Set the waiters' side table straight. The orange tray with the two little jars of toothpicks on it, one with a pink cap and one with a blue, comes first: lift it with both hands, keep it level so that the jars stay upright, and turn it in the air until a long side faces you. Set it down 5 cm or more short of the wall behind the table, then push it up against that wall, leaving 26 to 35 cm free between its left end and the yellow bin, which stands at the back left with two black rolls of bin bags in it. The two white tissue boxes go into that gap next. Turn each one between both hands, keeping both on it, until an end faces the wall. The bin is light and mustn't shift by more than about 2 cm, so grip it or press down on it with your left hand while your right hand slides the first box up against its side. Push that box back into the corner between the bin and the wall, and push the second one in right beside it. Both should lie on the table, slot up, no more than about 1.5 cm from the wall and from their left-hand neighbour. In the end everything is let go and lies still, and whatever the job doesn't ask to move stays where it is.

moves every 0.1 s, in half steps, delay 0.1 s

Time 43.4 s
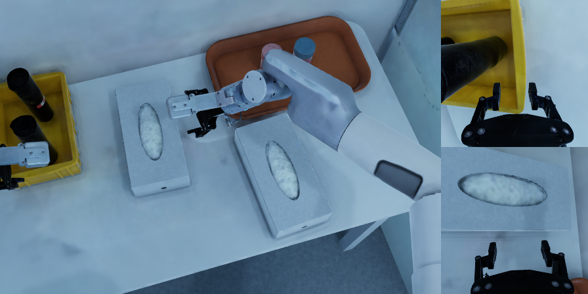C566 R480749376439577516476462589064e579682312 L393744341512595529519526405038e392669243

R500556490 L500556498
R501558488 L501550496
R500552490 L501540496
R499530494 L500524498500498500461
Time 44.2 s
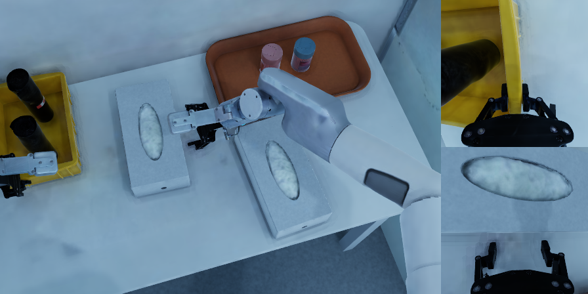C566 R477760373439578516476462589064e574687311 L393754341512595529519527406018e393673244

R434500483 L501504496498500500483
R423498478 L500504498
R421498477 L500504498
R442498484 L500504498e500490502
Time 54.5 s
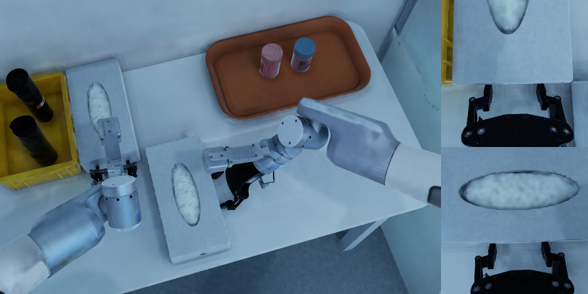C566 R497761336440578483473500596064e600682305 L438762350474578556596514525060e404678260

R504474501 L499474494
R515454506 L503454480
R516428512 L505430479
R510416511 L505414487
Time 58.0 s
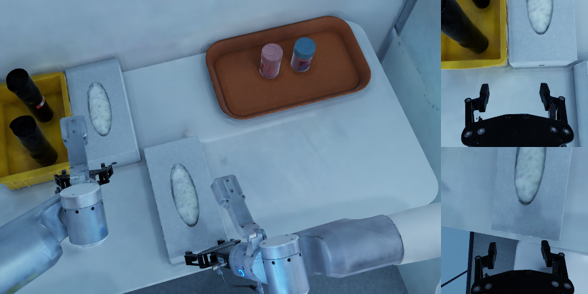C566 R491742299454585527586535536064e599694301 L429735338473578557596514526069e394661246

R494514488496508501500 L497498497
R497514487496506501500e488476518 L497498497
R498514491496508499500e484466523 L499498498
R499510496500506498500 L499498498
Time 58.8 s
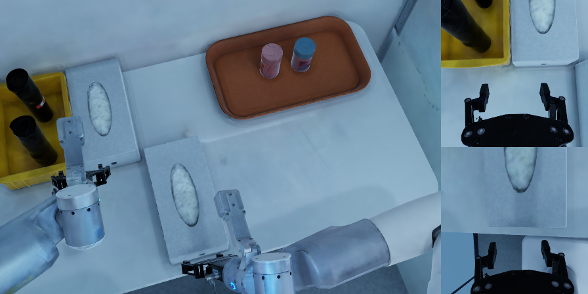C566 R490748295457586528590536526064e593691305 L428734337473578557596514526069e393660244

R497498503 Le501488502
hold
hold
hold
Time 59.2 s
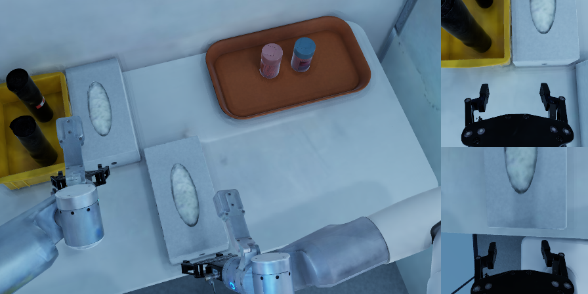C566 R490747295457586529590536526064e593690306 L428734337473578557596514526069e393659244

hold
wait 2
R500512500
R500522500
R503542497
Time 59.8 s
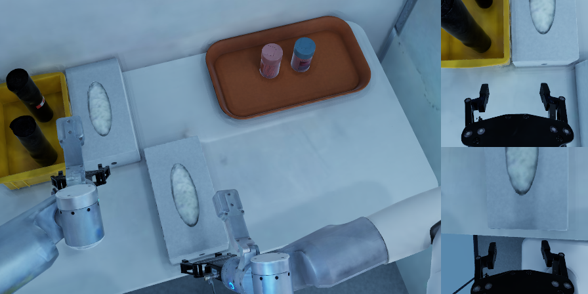C566 R489749296457585529589536526064e592690306 L428734337473578557596514526069e393659244

R502554499e495498503
R505556497e493496504
R504546501
R498526516
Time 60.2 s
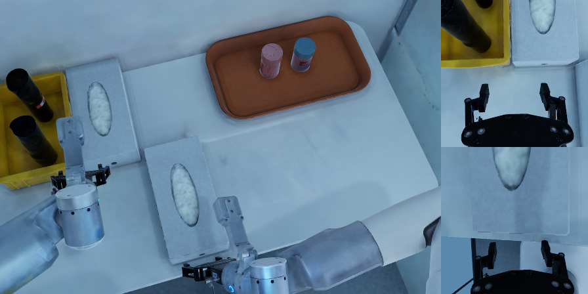C566 R489759296457585529589536526064e592690306 L428734337473578557596514526069e393659244

R494512527
R486500552
R482498570e496482509
R487496556
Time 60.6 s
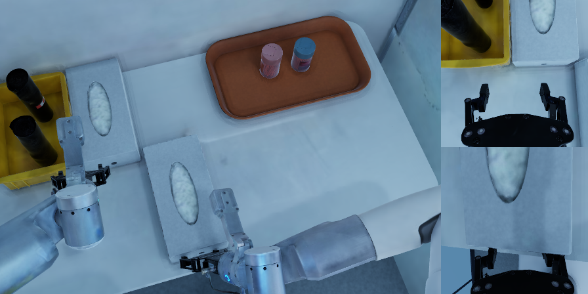C566 R487761304457586528589536526064e591690306 L428734337473578557596514526069e393659244

R485496556
R480498559
R483496564
R483496564e492510498
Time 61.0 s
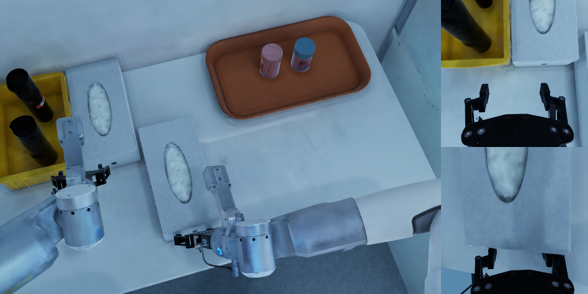C566 R484761315457586528590536526064e590688308 L428734337473578557596514526069e393659244

R480496567e488518497
R482498557
R482500557
R479500565
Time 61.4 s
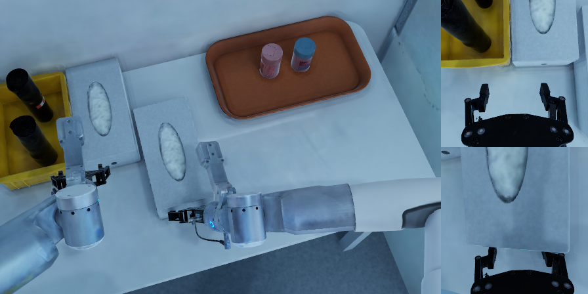C566 R480761326457586528589536526064e587690308 L428734337473578557596514526069e393659244

R483496564e482518498
R481496561e481526495
R480504561
R483500556
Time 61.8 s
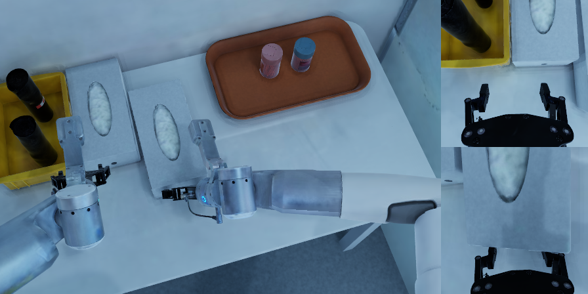C566 R476761339457586528589536527064e583692308 L428734337473578557596514526069e393659244

R484496560
R480496567e465514500
R483496562e466520496
R481500553
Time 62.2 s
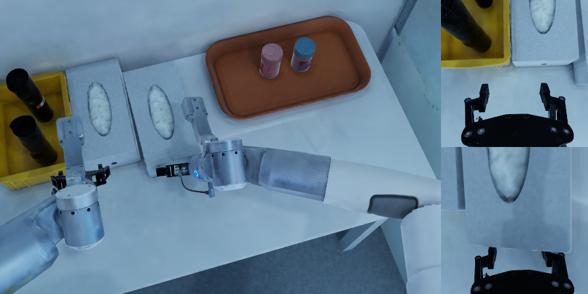C566 R473760352457586529590536527064e577692309 L428734337473578557596514526069e393659244

R480504557
R486498552
R491494537
R494496517e486510497
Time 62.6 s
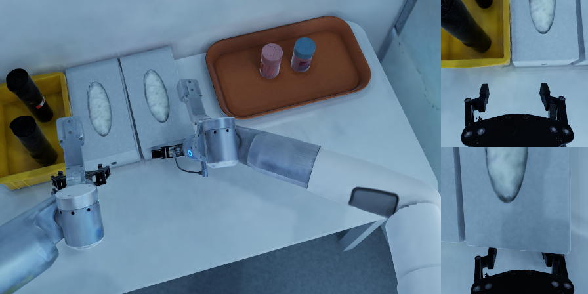C566 R470761360457586528590536526064e571693309 L428734337473578557596514526069e393659244

R498496510e493512494
R503478497
R510464484
R515430479
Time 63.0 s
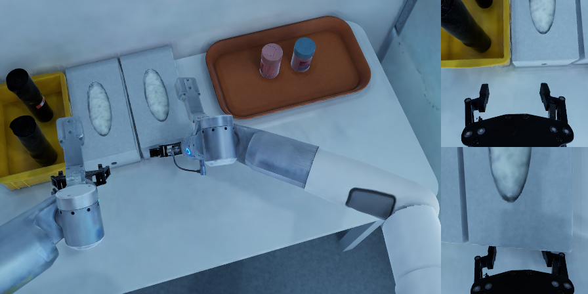C566 R470758358457586529590536526065e573693309 L428734337473578557596514526069e393659244

R520404484501500502500
R544398490509500512500e573504488
R569414485514500518500e605518471
R572450480507502514505
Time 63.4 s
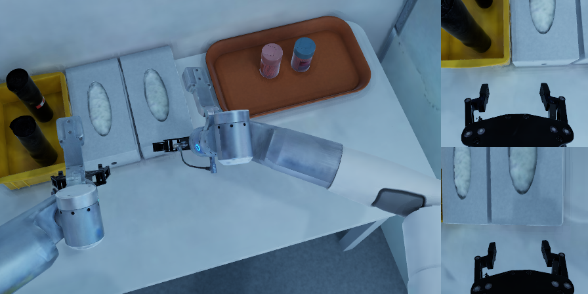C566 R477739354451581533587541528065e583692308 L428734337473578557596514526069e393659244

R557464485506502510505
R529482492503500505500
R513496499
hold
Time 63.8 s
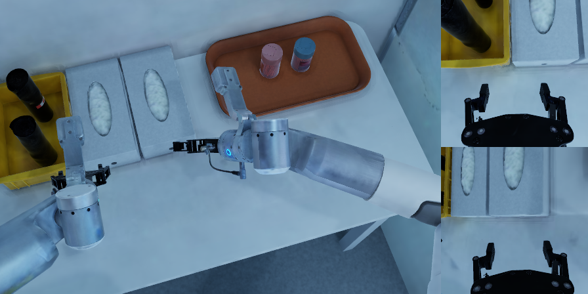C566 R484734352448578535585544529069e594692304 L428734337473578557596514526069e393659244

hold
hold
hold
hold
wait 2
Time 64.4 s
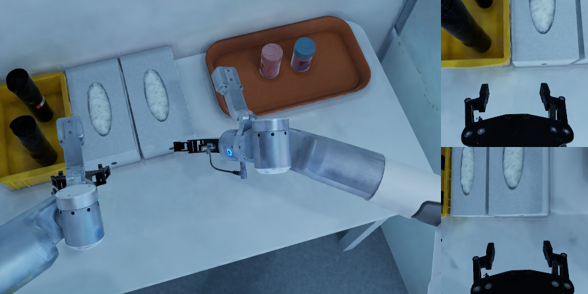C566 R484734353448578535585544529069e594692304 L428734337473578557596514526069e393659244

hold
hold
hold
hold
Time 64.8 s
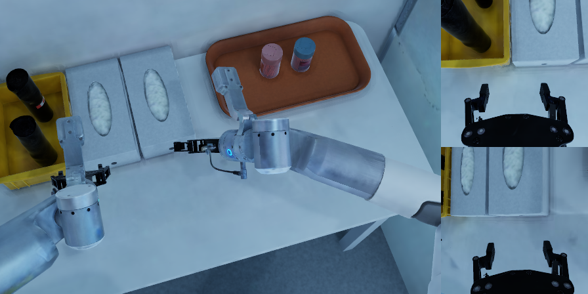C566 R484734353448578535585544529069e594692304 L428734337473578557596514526069e393659244

hold
hold
hold
hold
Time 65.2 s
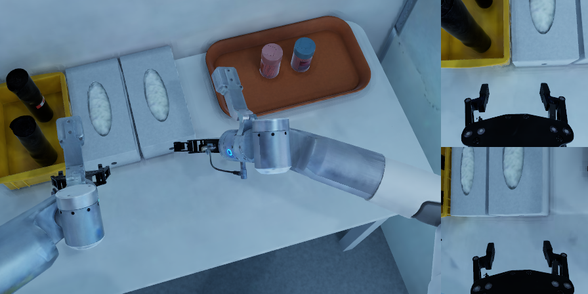C566 R484734352448578535585544529069e594692304 L428734337473578557596514526069e393659244

hold
hold
hold
hold
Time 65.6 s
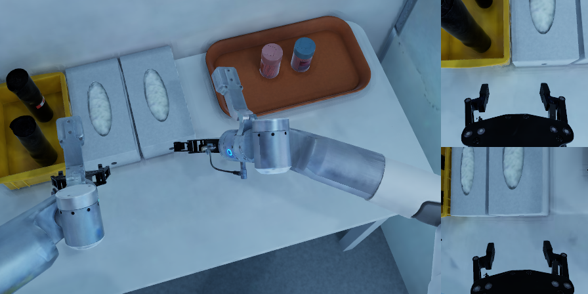C566 R484734352448578535585544529069e594692304 L428734337473578557596514526069e393659244

done
